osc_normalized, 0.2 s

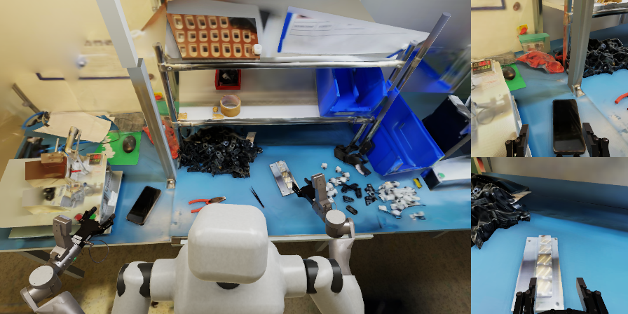R 431 -313 84, 87 28 -41, 31 -95 1, 53. L 258 450 193, 90 -34 -27, -35 -94 -1, 70. Camera -140 -3 1133, 56 -2 -83, -2 -100 1

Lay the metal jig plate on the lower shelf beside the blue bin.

[0.123, 0.107, -0.089, 0.015, -0.031, -0.042, -0.48, 0.000, 0.000, 0.000, 0.000, 0.000, 0.000, -1.00]
